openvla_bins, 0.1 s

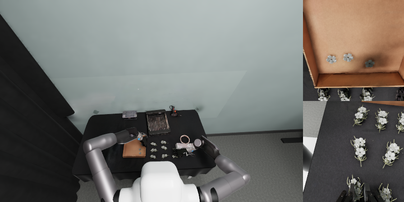R 212 478 1198, -70 51 50, -8 -75 65, 16. L -41 394 1229, 36 60 72, -2 -76 65, 34. Camera 1277, -1 -65 -76

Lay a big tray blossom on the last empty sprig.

134 129 127 128 132 131 59 124 126 131 128 129 129 126
